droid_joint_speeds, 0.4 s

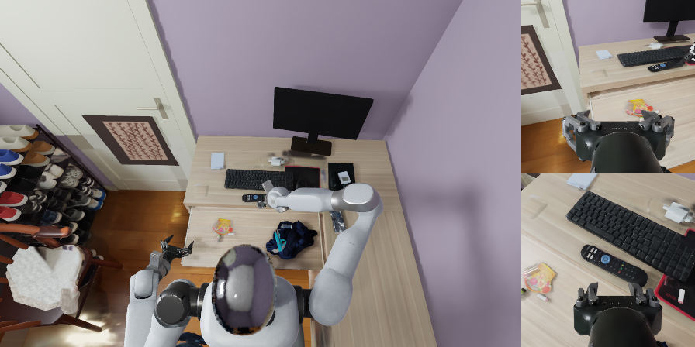R joints 35 65 -97 101 133 -21 35, 523 -28 150, 38 21 -90, 49 -87 0, 61. L joints 128 -72 -75 -137 -28 31 30, 305 346 202, 80 -20 -57, -25 -97 -2, 102. Camera -100 -45 1422, 53 3 -85, 2 -100 -2

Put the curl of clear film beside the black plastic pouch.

[-0.10, 0.21, 0.04, 0.01, -0.15, 0.09, -0.03, 0.39, 0.00, 0.00, 0.00, 0.00, 0.00, 0.00, 0.00, 0.00]
